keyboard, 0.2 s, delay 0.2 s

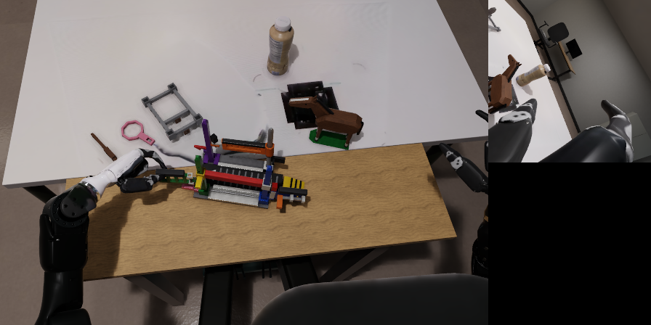R 380 556 339, -59 1 81, 36 -89 27, 71, tips -1 74 174, -2 157 178, -14 100 120, -32 100 120, -50 102 118. L -178 756 350, 86 51 0, 1 -2 100, 12, tips -1 105 161, -4 138 173, 7 102 116, 26 106 115, 44 111 111. Camera 872, 0 90 45, 100 0 0

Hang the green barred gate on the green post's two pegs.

R> z5 L> f4 x12
